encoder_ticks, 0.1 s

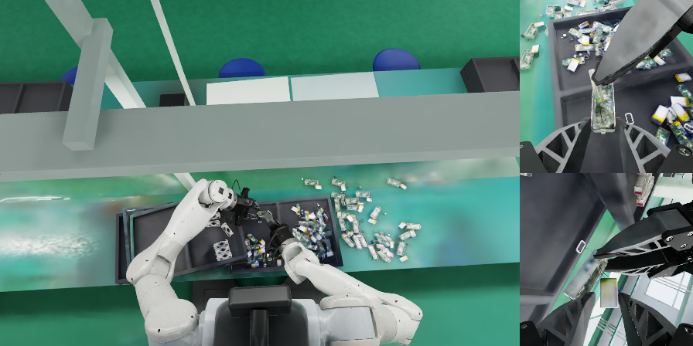R joints -96 -42 41 -125 -81 26 24, 360 -55 167, 82 39 -43, 24 45 86, 26. L joints 53 -59 -41 -88 3 20 -76, 373 -7 143, -16 -62 -77, -97 26 0, 22. Camera 78 -1 1315, 37 -2 -93, -6 -100 0
957,1574,2512,628,1125,2343,2320,26,2653,1372,1578,1047,2087,2279,1185,22

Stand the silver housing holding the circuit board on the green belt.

944,1592,2516,611,1126,2352,2314,26,2653,1372,1578,1047,2087,2279,1185,6
